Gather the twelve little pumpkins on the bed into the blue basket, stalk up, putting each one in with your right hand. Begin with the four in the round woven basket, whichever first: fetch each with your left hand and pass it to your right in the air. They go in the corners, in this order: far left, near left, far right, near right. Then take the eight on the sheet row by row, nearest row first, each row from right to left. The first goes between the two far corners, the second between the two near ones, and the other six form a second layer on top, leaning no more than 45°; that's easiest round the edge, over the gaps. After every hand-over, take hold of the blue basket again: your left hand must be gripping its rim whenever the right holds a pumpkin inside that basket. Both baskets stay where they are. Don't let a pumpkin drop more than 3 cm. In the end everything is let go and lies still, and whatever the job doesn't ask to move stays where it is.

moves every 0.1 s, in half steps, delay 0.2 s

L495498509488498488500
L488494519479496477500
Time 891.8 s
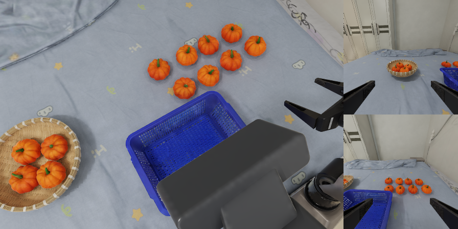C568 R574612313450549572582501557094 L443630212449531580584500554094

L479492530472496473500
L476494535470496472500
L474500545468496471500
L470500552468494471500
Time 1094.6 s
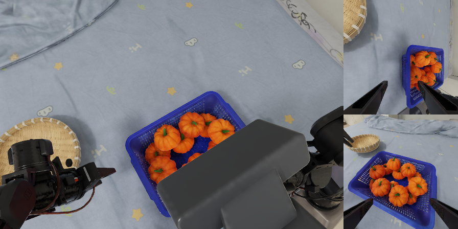C568 R541636283458586530559501580093 L461644270547584527573446542050

hold
hold
hold
hold
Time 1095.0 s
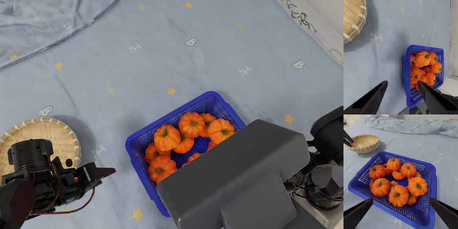C568 R541636283458586530559501580093 L461644270547584527573446542050

done
